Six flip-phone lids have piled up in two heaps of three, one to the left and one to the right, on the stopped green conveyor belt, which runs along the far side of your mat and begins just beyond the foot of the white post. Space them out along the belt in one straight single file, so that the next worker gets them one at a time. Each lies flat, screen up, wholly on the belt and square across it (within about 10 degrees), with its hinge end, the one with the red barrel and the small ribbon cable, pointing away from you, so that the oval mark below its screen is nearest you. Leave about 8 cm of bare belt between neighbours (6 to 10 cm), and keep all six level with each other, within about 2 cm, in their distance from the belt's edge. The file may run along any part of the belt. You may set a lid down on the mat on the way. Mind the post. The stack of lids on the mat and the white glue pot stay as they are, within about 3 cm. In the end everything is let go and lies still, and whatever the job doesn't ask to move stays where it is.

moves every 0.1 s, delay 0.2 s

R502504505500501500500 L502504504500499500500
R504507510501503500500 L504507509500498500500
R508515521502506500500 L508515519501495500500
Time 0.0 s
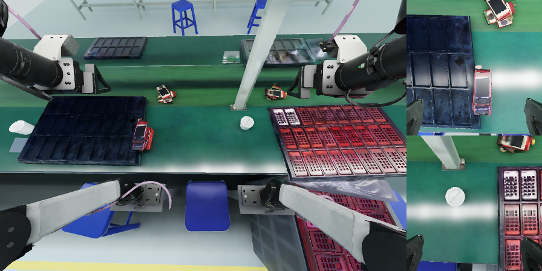C566 R569564312498589546600501502090 L417563315498588548600501502090

R512520532503509500500 L510521528502492500500
R512517532504509499500 L508520527502491500500
R513516536505510499500 L507520531503489500500
R513516538506511498500 L506519534504488500500
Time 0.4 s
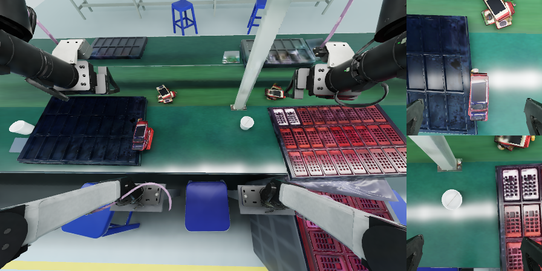C566 R571571317500590544600502496090 L421569320497589546600501504090

R515518542507512498500 L509522538505487500500
R512515534506510498500 L506517531504489500500
R513514535506510498500 L506517531505488500495
R514513537507511498500 L506517532505488500495
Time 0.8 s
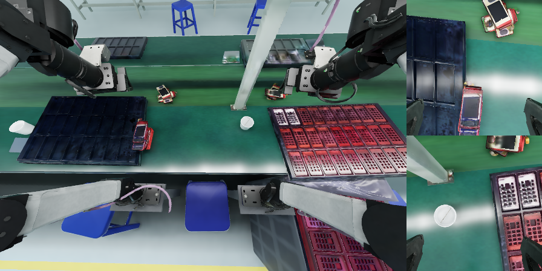C566 R574578326504589546599502488090 L424575328493588546599501512090

R515518542507512498500 L509523536504487500500
R513516534506510499500 L507520529503489500500
R513515534506510498500 L506520529504489501500
R514514536507511498500 L507519530505488501500
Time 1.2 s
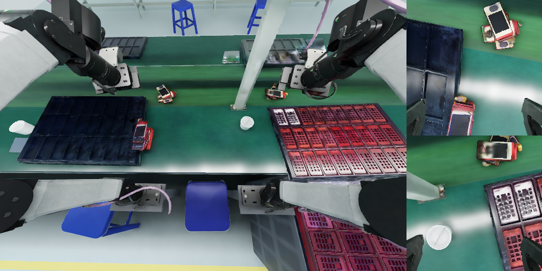C566 R577584335509588547598501479090 L427582337489587547598501520085

R515518541506512498500 L510522535505488501500
R512515534505510498500 L507520529503490501500
R513513535506511497500 L506518530504489501495
R514509539508511497500 L507514532505488501495
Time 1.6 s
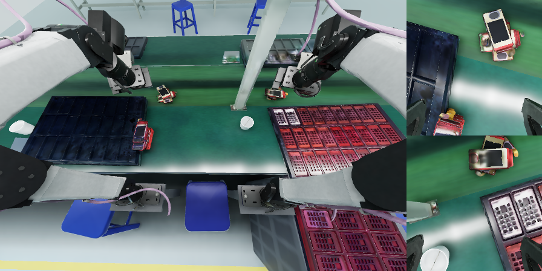C566 R580592344514587547595501470090 L431590345485587547596501529085

R517511545509512497500 L510515538506488501500
R514506537508510497500 L508509530506490501500
R514506536508510497500 L507510529506490501500
R514504537508511496500 L506510530506489501500
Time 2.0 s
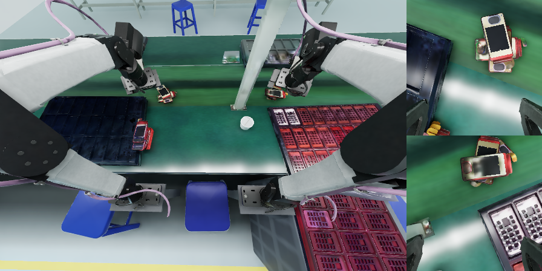C566 R584602354520587546592500460090 L434599355480587546593502537081

R514504539508510496500 L507510532506490501500
R513507536507510497500 L508513529504491501500
R511507530506509497500 L506512523503491502500
R511503527506509497500 L505507521504492502500
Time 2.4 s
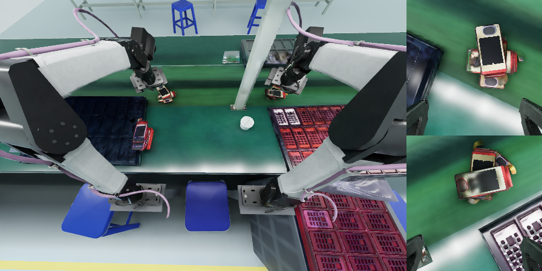C566 R587606361525585546589499454090 L437603361476585547590501544081

R509499523506507497500 L503505516504493502500
R508498520505506498500 L502504514503494501500
R507498518505505498500 L501503513502495501500
R506498518505505498500 L502503513502496502500
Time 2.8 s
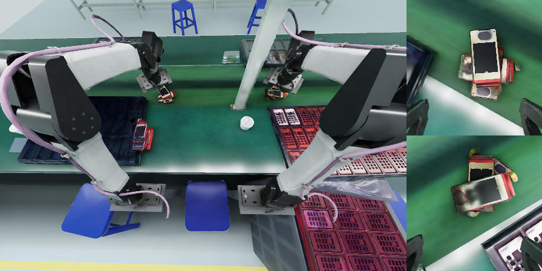C566 R589609367529584546586499448090 L439607366473585546587501549081

R506499516504504498500 L502504510502496502500
R506500516504504498500 L502505508501496502500
R505499516504504497500 L502505509501496502500
R505499516504504497500 L502504510501496502500
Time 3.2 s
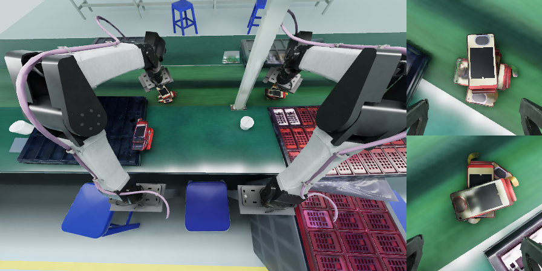C566 R590611370530583546584499446090 L439608369472584547586500551081

R504497513504503498500 L501503507501497502500
R504496511503503498500 L500502504
R504495509503502498500 L499501502
R504495509503502498500 L499501502
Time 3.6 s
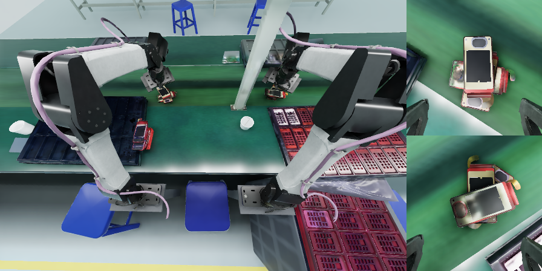C566 R590612372532583546583499444090 L440609371471584547585500553081

R503496508503502498500 L499501502
R503496508503502498500 L500501502
R502497507502502498500
R501497505
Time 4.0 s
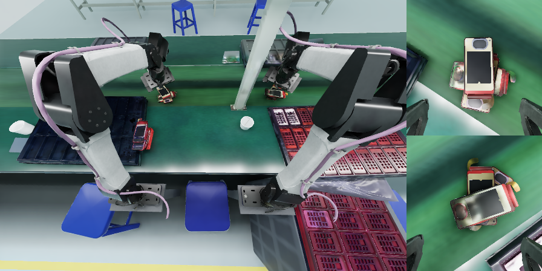C566 R591612373533582547582499443090 L440609372470583547584500554081

R501498503
hold
hold
hold
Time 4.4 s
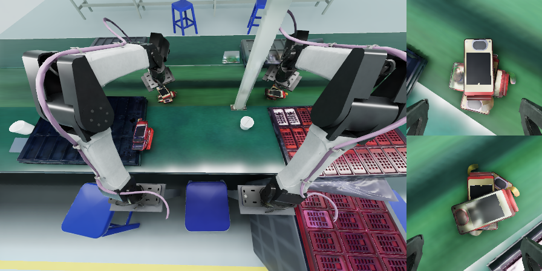C566 R591611374534581547582499443090 L440609372469583547584501554081

hold
R501502500500502501500 L499503502
R502503501500504501500 L498505504
R505507501500509501500 L497508506
R507511501499514501500 L496509508
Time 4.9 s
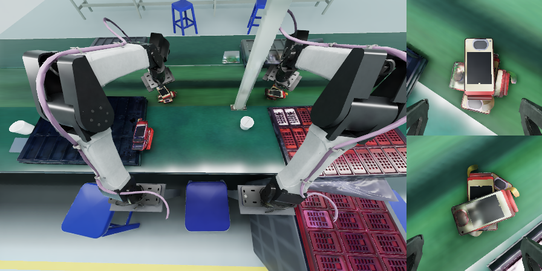C566 R591611374535581547581499442090 L440610372469583546584501554081

R509516500498520501500 L495512512
R510520499497524501500 L494515517
R511521496496527501500 L492518520
R512522493496529501500 L489520522
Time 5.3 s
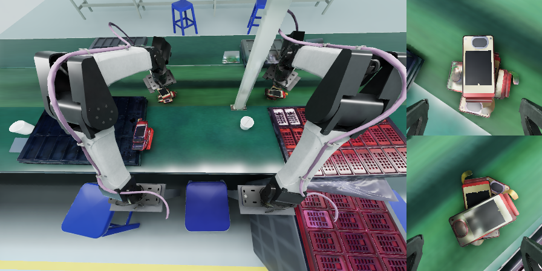C566 R594614378542580543571501429090 L440614374468583545584502554081

R513521491496530502500 L489521523
R513521489495530502500 L490520523
R512523488495529502500 L492519521
R511525486494528501500 L494518519502502498500
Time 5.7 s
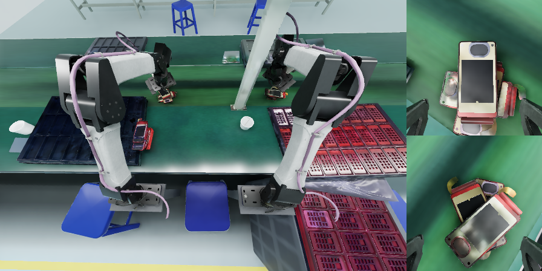C566 R597619381549581532552503414090 L437621378467583545583503555081

R509526483493523501500 L495516516502502498500
R507525482492518501500 L496514513502502498500
R505520480492513501500 L496511510
R504516483493509500500 L497508509
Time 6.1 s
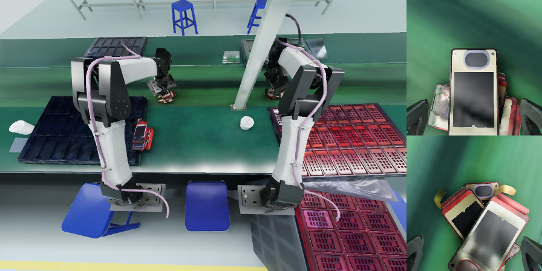C566 R600627383554582519527504404090 L436629383467583545583503555081

R503513484493506499500 L497506508
R503512487494504499500 L497505507
R503511488494502499500 L497504506
R503512489494501499500 L497504505
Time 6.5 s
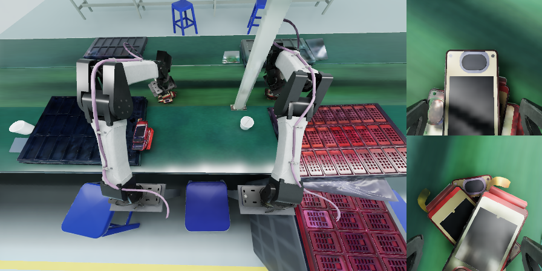C566 R601630382555582514521503402090 L435631384468583545583503555081

R503512490494501499500 L497506505
R503513490494501499500 L497506504
R503512490494501499500 L497507503
R503508491495501499500 L497505502
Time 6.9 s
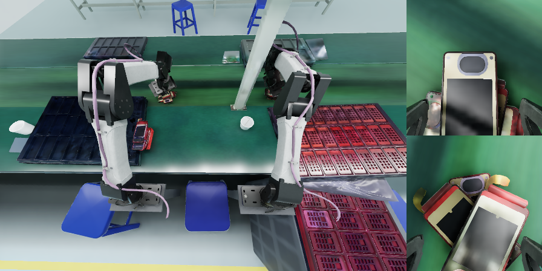C566 R601632382555583513520502402090 L435631385468583546583502555081

R503504492496501499500 L497504502
R503503492496501499500 L497504501
R502504491496501499500 L497504501
R502504491496501499500 L497504501
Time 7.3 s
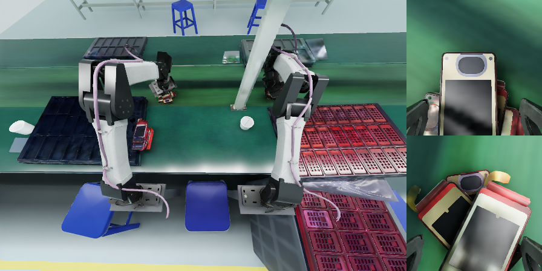C566 R601633382555583512520502402090 L435632385468583546583501555081

R502504492496500500500 L498504499
R501504493496500500500 L500505498
R500504495497500500500 L501505497
R499503496 L501503498
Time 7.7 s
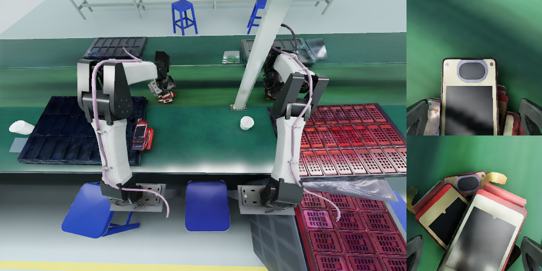C566 R601633381556582511519500402090 L434632386469583547584500554081

R500502498
hold
hold
R500499502
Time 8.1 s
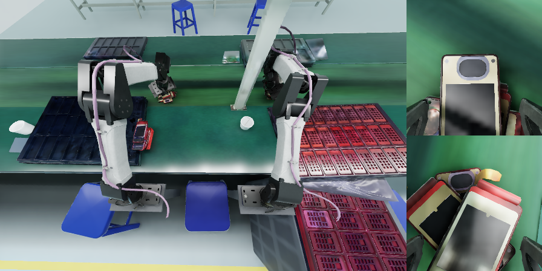C566 R601634379556583509519497402090 L435633385470583547584500554081

R500499502
R500499501
R500499501
hold
R500498502
R500498502
R500498502
R500498502
R500498501
R500498501
R500498501
R500499501500500500460 L500500500500499500460
R500499501500500500460 L500500500500500500460
R500499501500500500468 L499499500500500500476
R500503498499500501480 L499499500500500500484
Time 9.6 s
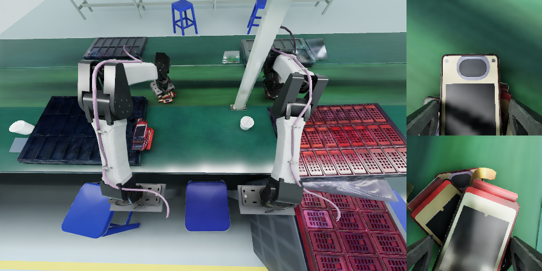C566 R601633380556582510519499402059 L434633385469583546584501554054

R499504497498500501480 L500499500500500500484
R499504497499500501480 L500499500500500500484
R499504498
R499503499
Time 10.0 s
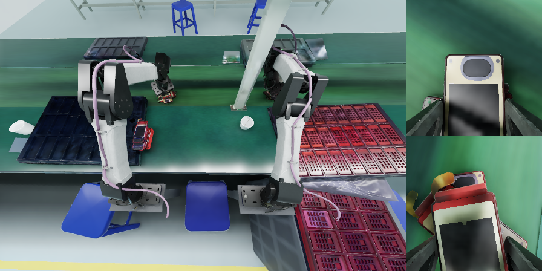C566 R601633380556582510519498402059 L434633385469583546584501554054

hold
hold
R499495498 L500494500
R499490497 L500489500
R497475491500497500490 L502480500500503500490
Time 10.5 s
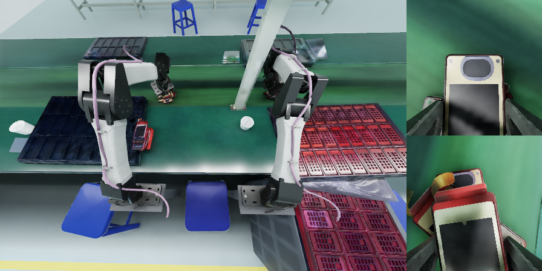C566 R601634380556582509519498402059 L434633385469583546584501554054

R496460485499495500490 L503471500501506500490
R491456474499490501490 L506468500502509500490
R489454470502486501490 L509464499503512499490
R486456469505484500490 L511462499504513498490
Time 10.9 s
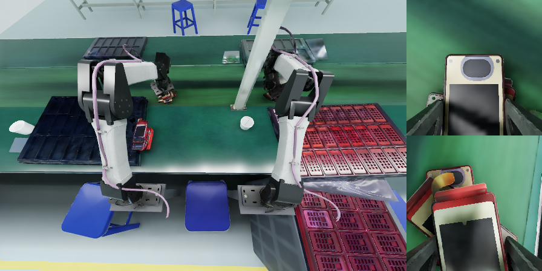C566 R601633375555583506521494402059 L434633384470584544585503552054

R491460490509487500490 L509467499504511498490
R491468495510487499490 L511473498504512498490
R487476490509485500490 L513479496504513499490
R482481474505483500490 L515480494504515499490
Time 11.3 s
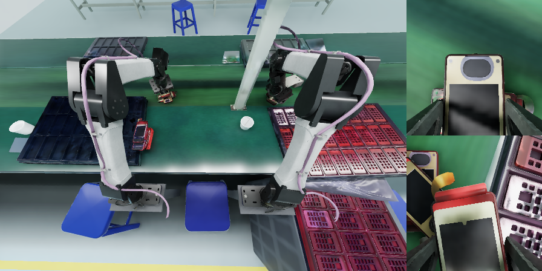C566 R598625361553584510532491406059 L436628383474585546590503544054

R486477487507486500490 L512477500506512498490
R486471493510485500490 L514474502507513498490
R485474490509484500490 L517473502508515497490
R481478476506483500490 L519475499507517497490
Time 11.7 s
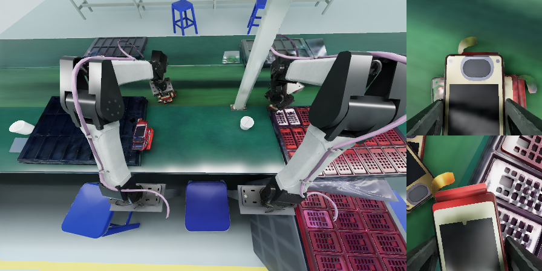C566 R594624350551585515544490411059 L438629379479586546594504534054

R485478486506486500490 L517476501507514497490
R482478489507486500490 L519476502507514498490
R479480487507485500490 L520477500507515498490
R473483477505483500490 L522479497507517498490
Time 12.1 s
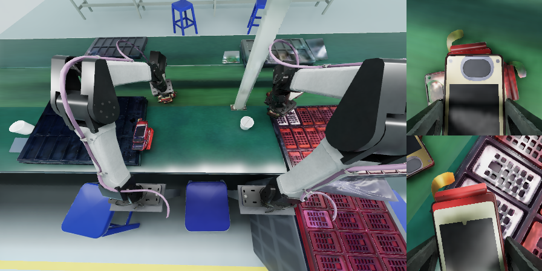C566 R590622341548585522555491417059 L440628377486587548597503523054

R479482486506486500490 L519478500507514497490
R475481492507486500490 L519477501507514497490
R470483493506486500490 L520477501507515497490
R462486486505485501490 L521478497507517497490
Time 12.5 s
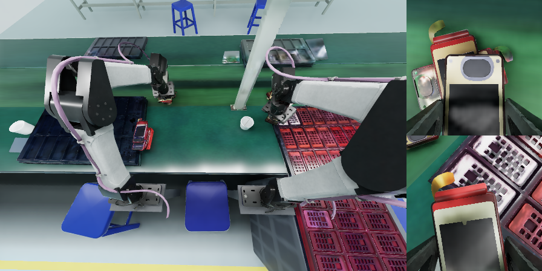C566 R583619331544585529566491426059 L444628374493587549599503510054

R471486491505489501490 L519478499507514497490
R470487495504490501490 L519477500507514497490
R466489497503491501490 L520477500508515497490
R456492493502490501490 L522478497507517497490
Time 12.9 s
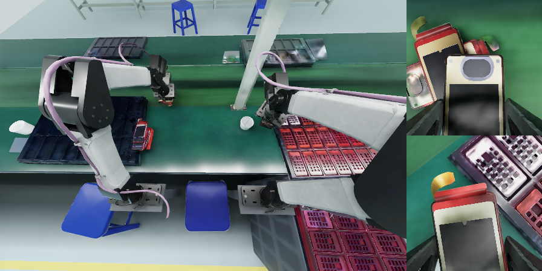C566 R574618327540585535575492434059 L447629372498588548600502500054

R468491494503494500490 L519478498507514497490
R471490496503497500490 L520478499507514497490
R470490499504498500490 L520479498507515497490
R463490500504497500490 L522479496507517497490
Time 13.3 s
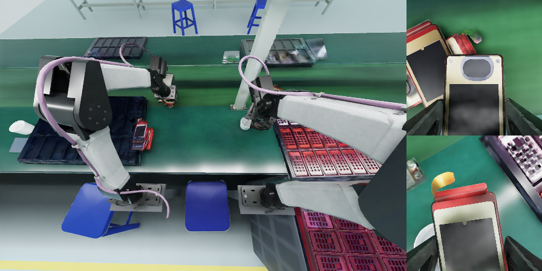C566 R561618325535585539583492444059 L450629369504588548599501488054

R470489503504498500490 L519479498507514497490
R471489506504499500490 L520478498507515496490
R468489506504499500490 L521478498507515496490
R461490506503498499490 L523479495507517496490
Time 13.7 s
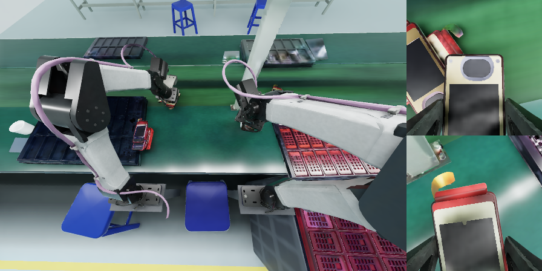C566 R550618323532585541586492450059 L454629367510588546597501477054

R469490505503499500490 L520479497507514496490
R471491506503500500490 L521480497507515496490
R469491505503499500490 L521479497507516496490
R461491507503497500490 L522480494507517496490
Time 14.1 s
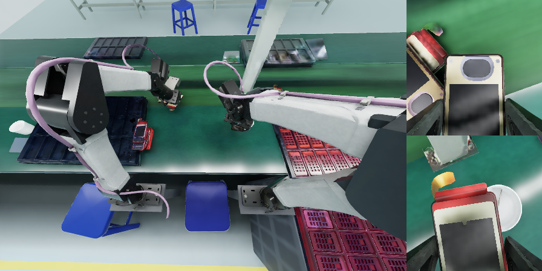C566 R539618324530585542588491454059 L457629364516588545594500466054

R468491505504498500490 L520479496507514496490
R472492512504498500490 L521479495507515496490
R473493519503497500490 L522479495506516496490
R466494526503495500490 L523480493506518496490
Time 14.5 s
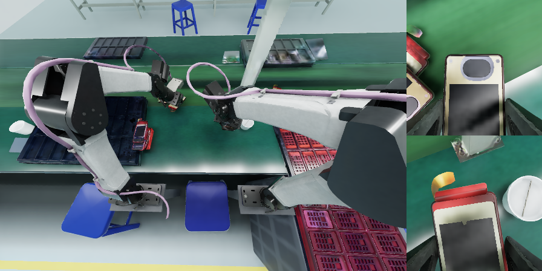C566 R527618325528585544591491459059 L461629362522588542589499454054

R473493520503496500490 L520480495506515496490
R481494525503495500490 L519481493505515496490
R489495534502494499490 L520482491505516496490
R488497545502492499490 L522483489504517496490
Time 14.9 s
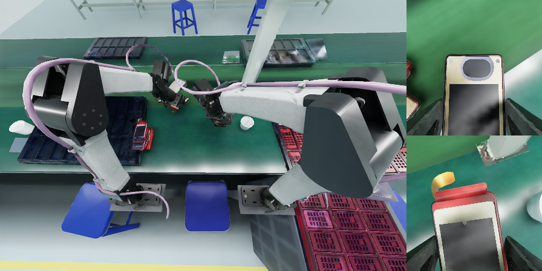C566 R518619331526585545592492462059 L464629361528587540583499444054

R491496536502494500490 L519482491504514496490
R496496536502494501490 L519483490504514496490
R499496539502493502490 L519483490504515496490
R501497549502493502490 L520483489504516496490
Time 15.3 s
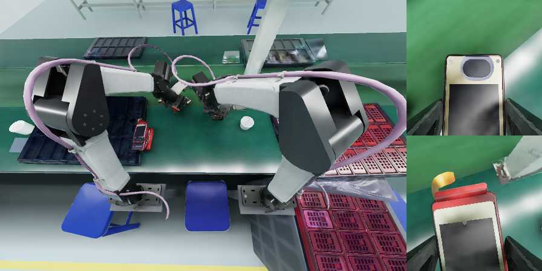C566 R517621340526585546594489467059 L467630358532587536577499436054

R500497539502494502490 L518483491504513496490
R499497538502493502490 L519483491504514496490
R499497540502492502490 L519484490504514496490
R499497547503492502490 L520484490504515496490
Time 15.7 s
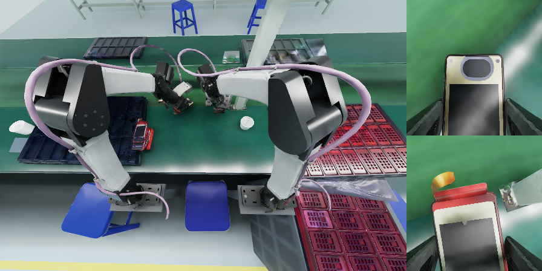C566 R519622352525585546595489469059 L470630356536588533569499428054

R502498551503493502490 L521486489504516495490
R504499550502493502490 L521487489503517495490
R501497543502493502490 L520487490503515495490
R501498542502492502490 L520490490503515495490
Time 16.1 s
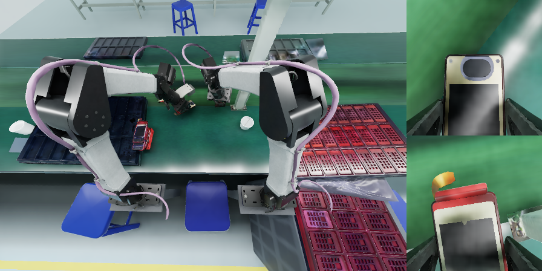C566 R520624364522585547596489474059 L473630353539587529561499421054

R502499542501492501490 L521491491503515495490
R500498533501493501490 L519491493502513495490
R502502531500493501490 L518495492502513496490
R503505528499493501490 L518498493502513496490
